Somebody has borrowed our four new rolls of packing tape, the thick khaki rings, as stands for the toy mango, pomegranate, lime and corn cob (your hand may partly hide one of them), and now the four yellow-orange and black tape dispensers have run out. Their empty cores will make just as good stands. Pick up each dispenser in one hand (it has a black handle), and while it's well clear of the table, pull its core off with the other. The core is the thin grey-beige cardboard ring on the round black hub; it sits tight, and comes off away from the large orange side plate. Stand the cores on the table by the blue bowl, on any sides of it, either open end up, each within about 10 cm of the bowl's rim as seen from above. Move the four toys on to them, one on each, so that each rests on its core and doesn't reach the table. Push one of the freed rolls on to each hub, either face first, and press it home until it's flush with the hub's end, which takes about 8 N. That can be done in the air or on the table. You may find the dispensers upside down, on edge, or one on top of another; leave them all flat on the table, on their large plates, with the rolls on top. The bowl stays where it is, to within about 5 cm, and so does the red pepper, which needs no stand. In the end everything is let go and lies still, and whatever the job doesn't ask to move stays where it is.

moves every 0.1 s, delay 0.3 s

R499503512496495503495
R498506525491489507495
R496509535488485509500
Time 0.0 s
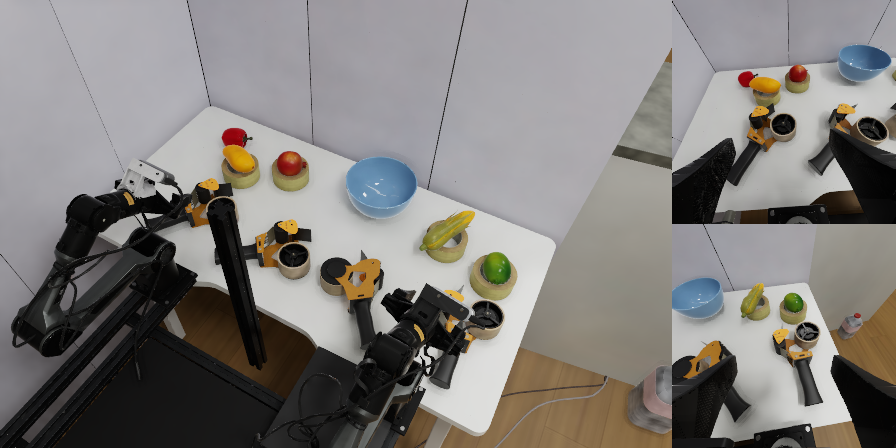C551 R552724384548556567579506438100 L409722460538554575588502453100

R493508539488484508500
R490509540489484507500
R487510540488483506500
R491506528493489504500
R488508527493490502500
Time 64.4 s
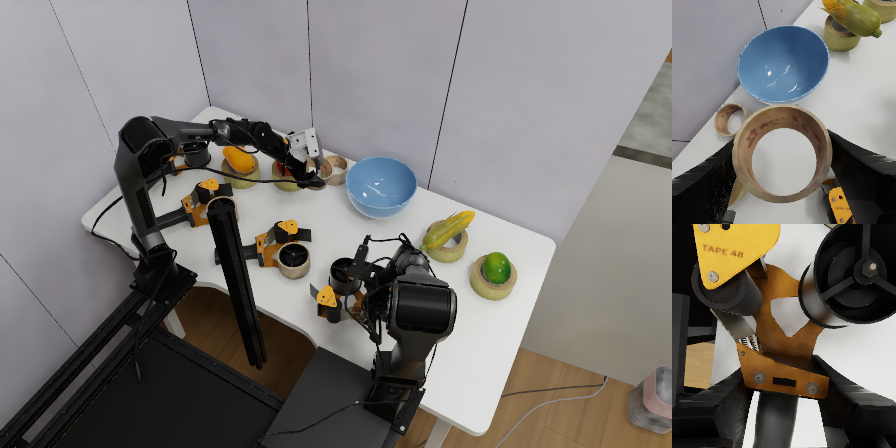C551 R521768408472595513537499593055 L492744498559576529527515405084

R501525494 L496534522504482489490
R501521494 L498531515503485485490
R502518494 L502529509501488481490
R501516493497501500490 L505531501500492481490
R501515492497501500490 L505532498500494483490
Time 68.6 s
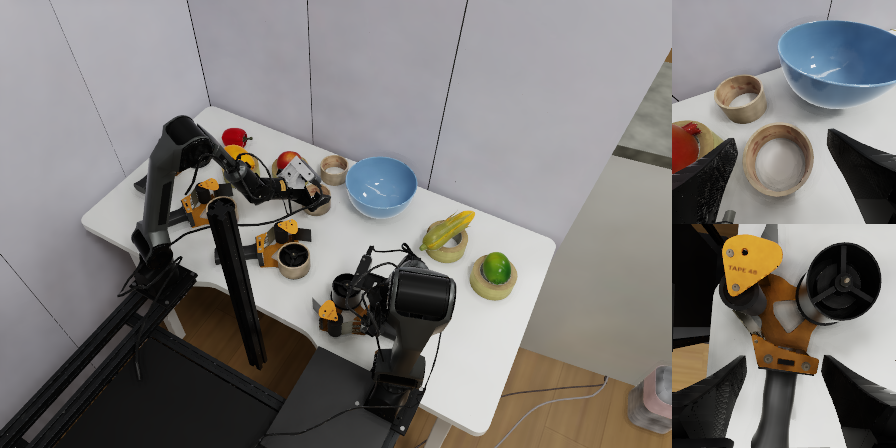C551 R523770407471595513539499592080 L491765503565558549560500420096

R502479499 L481492469493506513500
R502480499 L481492470493506513500
R502480499 L478493468493506514500
R502481499 L474494467493506514500
R503482500 L473495467493506514500
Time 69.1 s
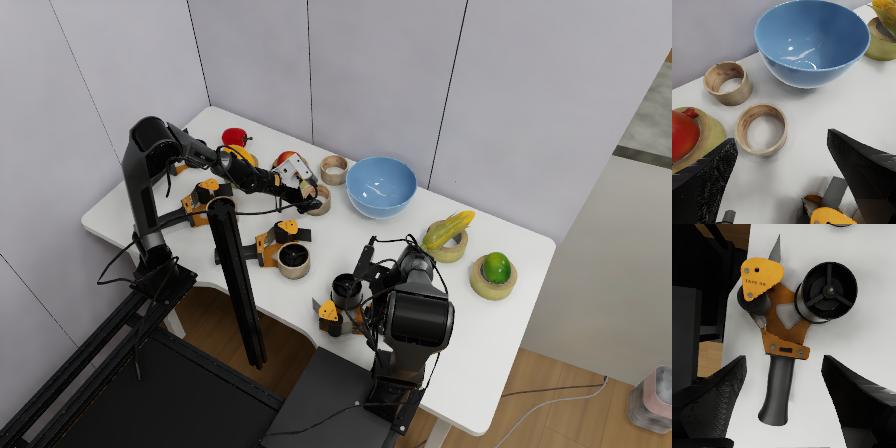C551 R524762406471595512538500592080 L485760490558572538553502415096

R503484500 L471498467493506514500
R503485500 L469500466493507514500
R502486500 L468501467493507514500
R502487499 L467502467493507514500
R502489499 L466503467493507514500
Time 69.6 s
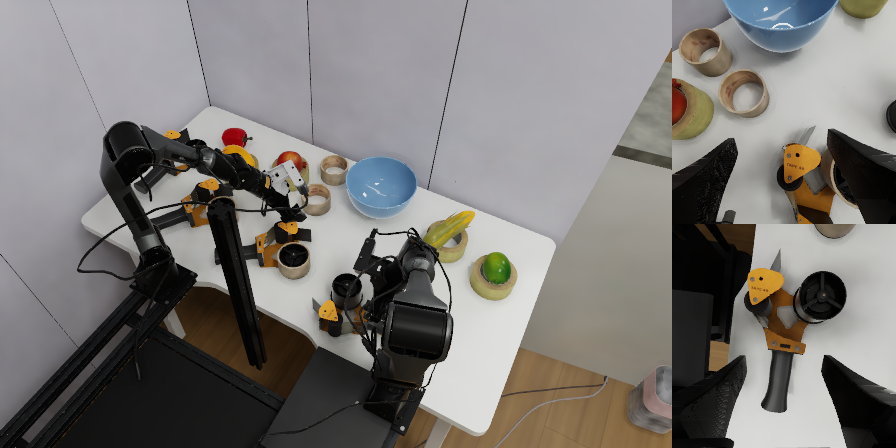C551 R524756406471595512538500592080 L475758477546585526545503411096

R502490500 L467503468493506513500
R502492500 L475502477495505509500
R502493500 L478501481496504508500
R502495500 L480500483496504507500
R502495500 L481500484496503506500
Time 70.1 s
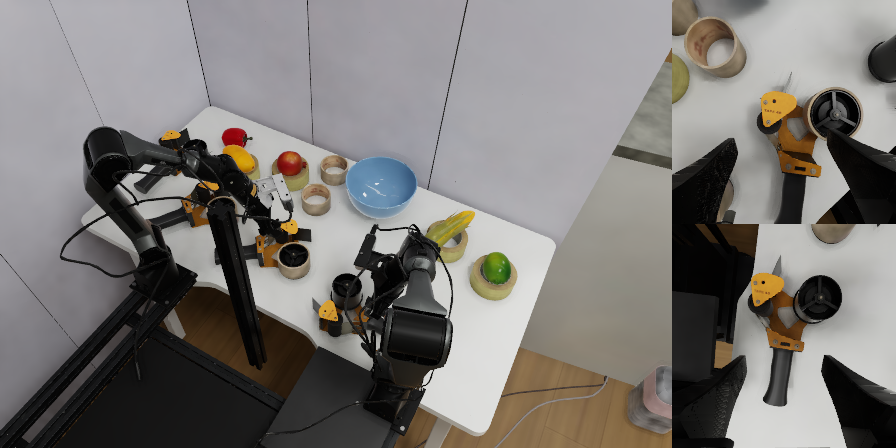C551 R524753406471595511538501592080 L463759465532593515537503407096

R502495500 L483500486496503506500
R502495500 L486499487497503505500
R502496500 L488499489497502504500
R501498500 L489499490497502504500
L490499491498502503500
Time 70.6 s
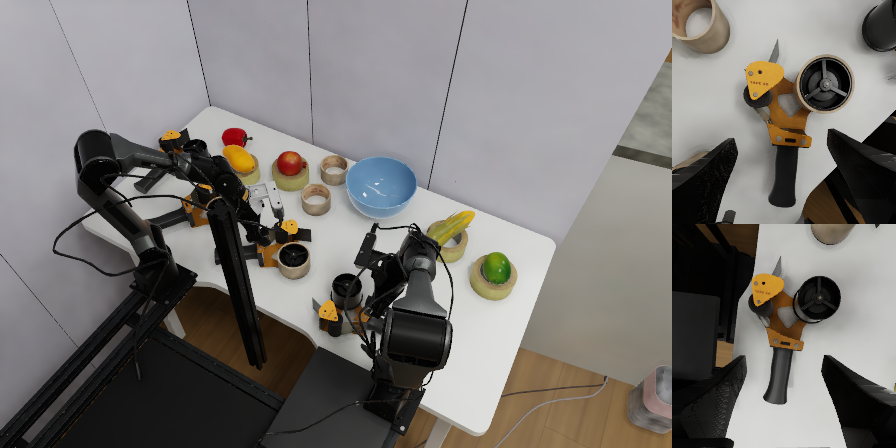C551 R524752406471595512538500592080 L457759460526596511533502405096

L490499490498502503500
L490499491498502503500
L492499493498501503500
L494499495
L496499496
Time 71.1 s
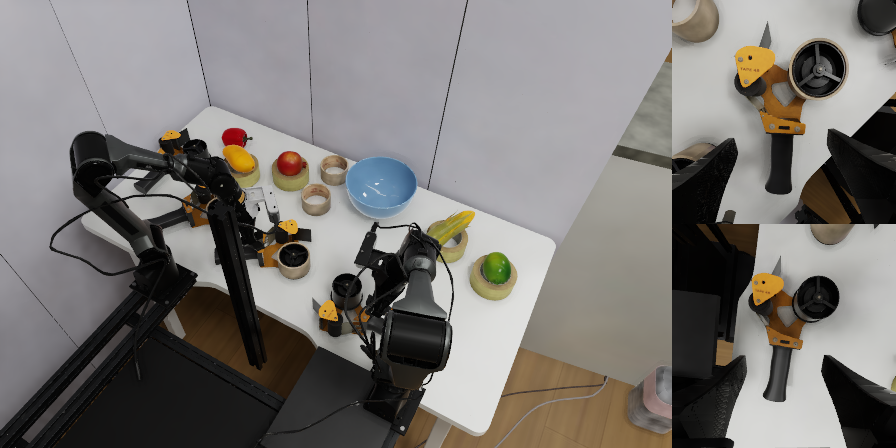C551 R524751406472595512538500593080 L454759458522597509530501405096

L497498497
L497498498
L497498498
L498499498
hold
